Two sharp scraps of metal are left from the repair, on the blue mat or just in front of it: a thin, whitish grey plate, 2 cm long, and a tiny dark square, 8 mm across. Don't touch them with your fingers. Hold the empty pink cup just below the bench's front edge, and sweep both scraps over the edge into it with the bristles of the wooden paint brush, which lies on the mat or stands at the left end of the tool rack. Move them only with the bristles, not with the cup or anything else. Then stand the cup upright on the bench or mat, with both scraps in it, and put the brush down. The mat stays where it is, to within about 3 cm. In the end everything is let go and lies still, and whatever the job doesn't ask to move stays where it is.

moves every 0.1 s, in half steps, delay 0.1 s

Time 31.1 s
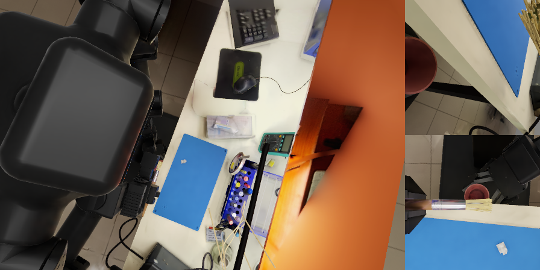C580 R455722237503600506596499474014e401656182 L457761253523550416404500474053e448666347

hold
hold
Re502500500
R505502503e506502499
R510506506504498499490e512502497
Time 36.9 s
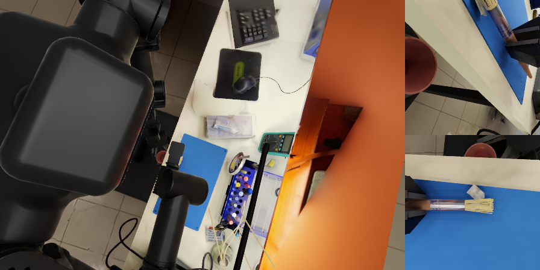C580 R473735243501600496597498477014e465650181 L460761262523549416403500474053e449664353

R487500505497498503490 L504500507
R483500506 L501500506
R489500507e520490506 L501500506
R491500506498500500490e526484504 L501502506
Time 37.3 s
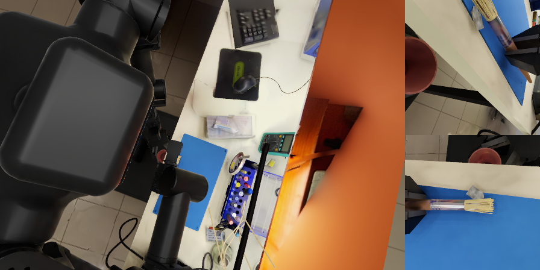C580 R470735244499600494597500477014e466650183 L461761264523549416404500474053e450664354

R498500500
R497500503
R495500503
R493500504e528480506
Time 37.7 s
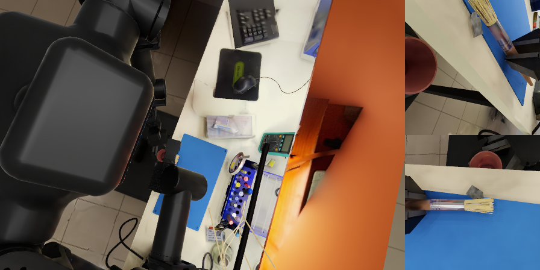C580 R470735244500600493597498477014e469648184 L461761264523549416404500474053e450664354

R491500504499500502490e537474508
R500500498
R500500500
R498500500e524482507
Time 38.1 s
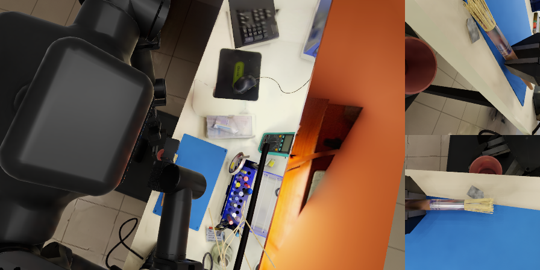C580 R468735245499600492597499477014e473645185 L461761264523550416404500474053e450664354

R496502501e531478509
R498500500496498499490
R496500501
R495500503
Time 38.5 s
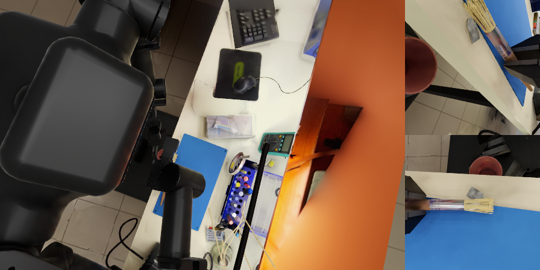C580 R468735245500600491597498477014e477642186 L461761264523550416404500474053e450664354

R493500504e516488507
R491500504e518486508
hold
hold
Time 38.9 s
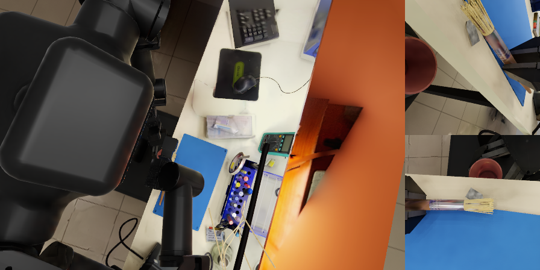C580 R467735245499600491597499477014e478641187 L461761264523550416404500474053e450664354

hold
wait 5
R488500503494500501490 L498498492
R477500505490500502490 L495498487
R471502507491500504490 L494498483
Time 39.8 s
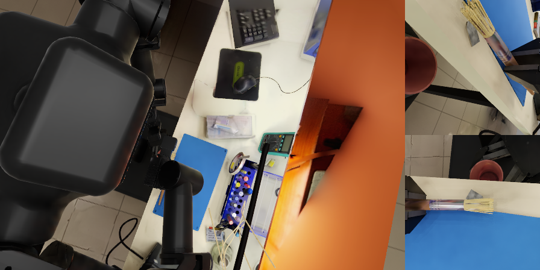C580 R465735246499599487597498477014e479642189 L461761263523550416404500473053e449664354

R476504503493500504490 L494498485
R480504503 L496500493
R480504503496500501490 L497500497
R478502503495500503490
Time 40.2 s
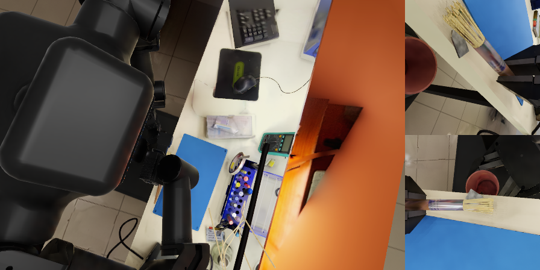C580 R461735247498599484597498477014e479644192 L460761262523550416404499473053e449664353

R479502505 L499498496
R484502504496500501490 L499498496
R486502501 L499498496
R492498500
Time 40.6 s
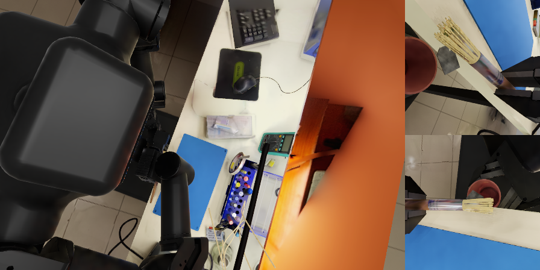C580 R458735248497598481597499477013e479645194 L460761262523550416404500473053e449664353

R494494499
R496490501
R498492500
R500494500
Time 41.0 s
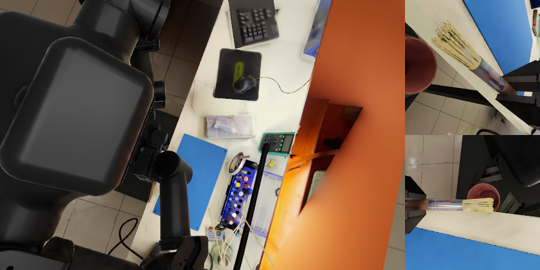C580 R457734248497598481597499478013e479645194 L460761262523550416404500474053e449664353

R500494498
R500494498
R501494498
R501494498
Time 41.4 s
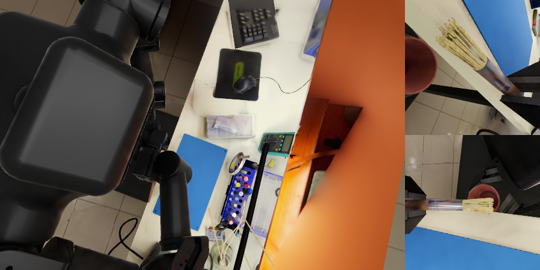C580 R456732248497598481597499478013e479644194 L460761262523550416404500474053e449664353

R501496498
R501496498
R501496498
R503496497
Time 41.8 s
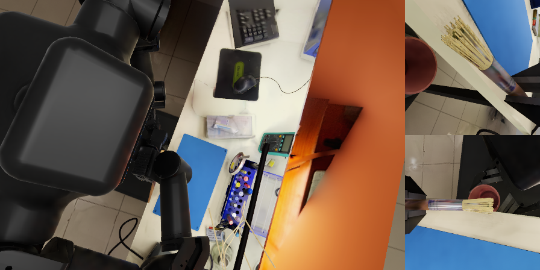C580 R457731248497598481597499478013e480644194 L460761262523550416404500474053e449664353

R503496497
R501494498
R501494498
R501496498
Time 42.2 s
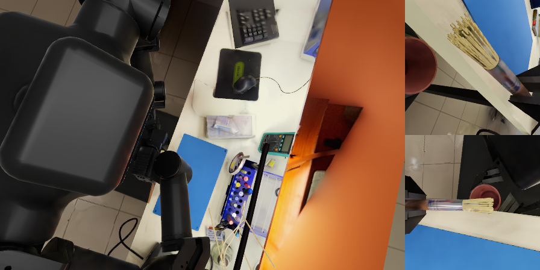C580 R457730248497598481598499478013e480643194 L460761262523550416404500474053e449664353

R503496497
R504496499
R504496499
hold
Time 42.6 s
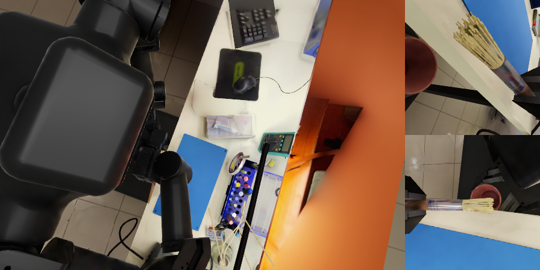C580 R457729248497598481598499478013e480643193 L460761262523550416404500474053e449664353

hold
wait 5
R503502493500498500490 L489500505
R507502488500496500490 L479500507
R512502481500492500490 L470496511
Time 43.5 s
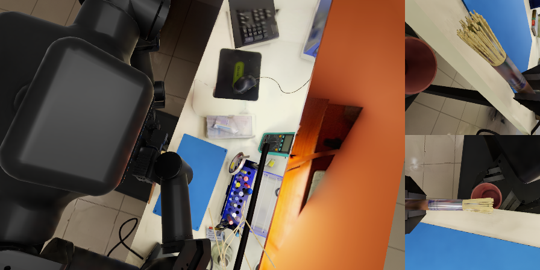C580 R457729247497598481598499478013e480643193 L459761262523549416404500473053e449664353

R515502478502490500490 L470490511
R512502481502494500490 L478488509
R510502483500494500490 L485484508
R510502483500494500490e513482495 L493476506
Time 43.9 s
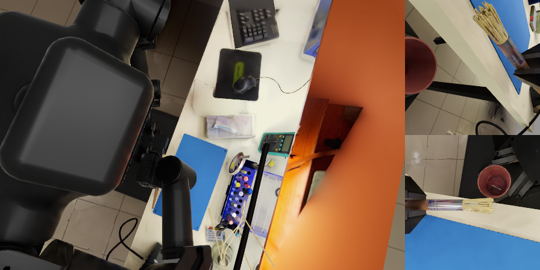C580 R460730243498598482599499484013e480641190 L455758263523549416404500473053e447662356

R512502483502494500490e515478492 L495470505
R511500485500494498490 L497480505
R509500486500494500490 L499482506
R507502484500492500490 L501478506
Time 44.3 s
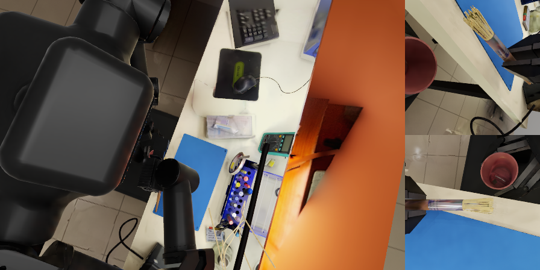C580 R462730240498598482599500488013e482638188 L454753263523549416404500474053e446660361

R510502481500494500490 L503472505
R507502486500496500490e514480497 L501476504
R511502485500494500490e518476498 L501476504
R512502483500492498490 L501474504
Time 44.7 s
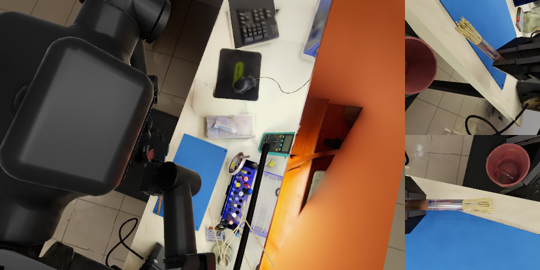C580 R464731237499599483600500491013e483636187 L454748263523549416403500474053e445657365

R512500481500492498490 L503472505
R507502484500494500490 L503478505
R509502484500494500490e511478495 L503478505
R508502482500494500490e514476497 L503474503
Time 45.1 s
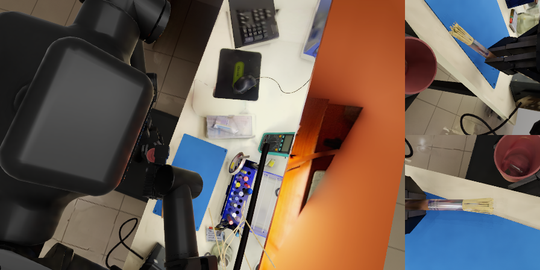C580 R465731234500599483600500495013e484633186 L454743263522549416403500474053e445654368

R512500481500492500490 L503470503
R509502486500494500490 L503476503
R509502484500494500490 L501478506
R508502480500494500490 L501474506e490482517
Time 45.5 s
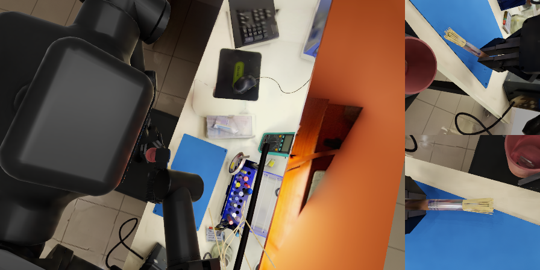C580 R467731232500599484600499499013e486629185 L454738263523549416403500474053e445652371

R510502479500492500490 L501472504e488480517
R507502484e510480498 L501478504
R509500484500494500490 L503478503
R512502481500492500490 L505474503
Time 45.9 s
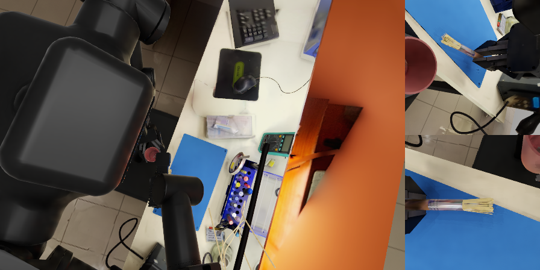C580 R469732228501599485600500503013e487626183 L455733263523549416404500474053e444649374

R513502478500492498490 L505472503
R507502484 L503484503
R506502482500494500490 L512492499
R510502479500492502490 L524494497
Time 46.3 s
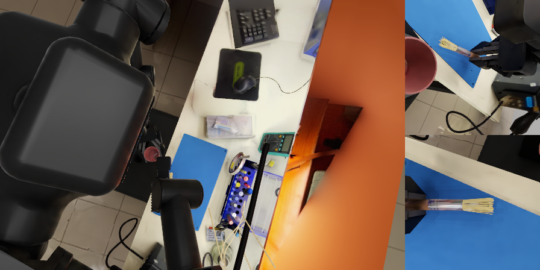C580 R471732226502599485600499508013e488623182 L455729263523550416404499474053e444647376

R511502477500492500490 L528492496
R512502481500494498490 L530498495
R508502480500494500490 L529502493
R508502480500494500490 L533504492
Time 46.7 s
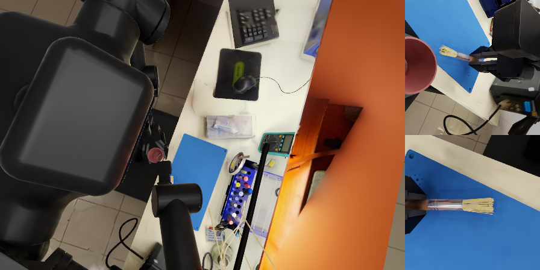C580 R473732222503599486599499513013e488620180 L460728261522550416403499474053e446648376

R506500482e492496485 L529502491
R505502487500496500490e491502486 L529502491
R504504491 L531502491
R502504491500496500490 L535502492
